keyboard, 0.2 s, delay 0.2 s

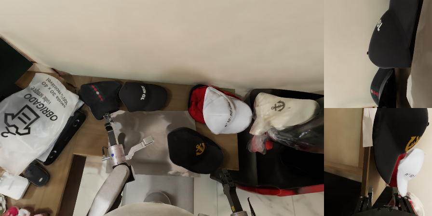R 252 774 -32, -15 35 92, -5 -93 35, 39. L -226 750 205, -31 2 95, 0 100 -3, 2. Camera 818, 1 95 30, 100 -1 0

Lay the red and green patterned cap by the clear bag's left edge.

L> d5 r35 s2 i3 j2 x2
